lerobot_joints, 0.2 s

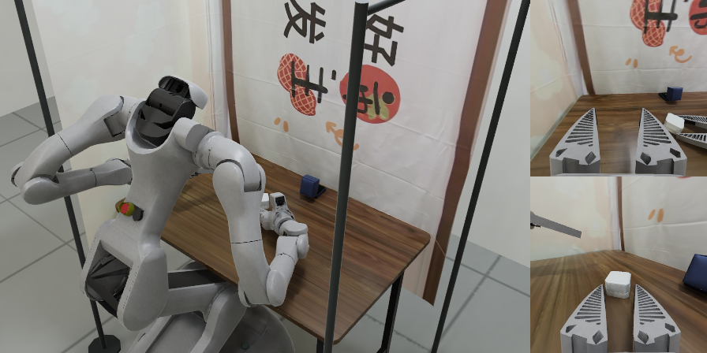R joints -75 -28 -14 -114 8 -6 36, 397 40 15, 49 81 -31, 86 -52 -1, 68. L joints 124 14 -11 -153 -16 11 5, 353 256 129, 93 -5 -37, -6 -100 -1, 99. Camera -836 -997 1244, 63 53 -56, 64 -77 0
{"right_j1.pos": -75.1, "right_j2.pos": -28.1, "right_j3.pos": -14.3, "right_j4.pos": -113.7, "right_j5.pos": 7.9, "right_j6.pos": -6.2, "right_j7.pos": 35.7, "right_grip.pos": 56, "left_j1.pos": 123.6, "left_j2.pos": 13.8, "left_j3.pos": -10.9, "left_j4.pos": -153.5, "left_j5.pos": -16.0, "left_j6.pos": 11.5, "left_j7.pos": 4.7, "left_grip.pos": 83}

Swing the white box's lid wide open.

{"right_j1.pos": -75.4, "right_j2.pos": -28.0, "right_j3.pos": -14.2, "right_j4.pos": -114.0, "right_j5.pos": 7.8, "right_j6.pos": -6.1, "right_j7.pos": 35.4, "right_grip.pos": 57, "left_j1.pos": 123.6, "left_j2.pos": 13.8, "left_j3.pos": -10.9, "left_j4.pos": -153.5, "left_j5.pos": -16.0, "left_j6.pos": 11.5, "left_j7.pos": 4.7, "left_grip.pos": 84}
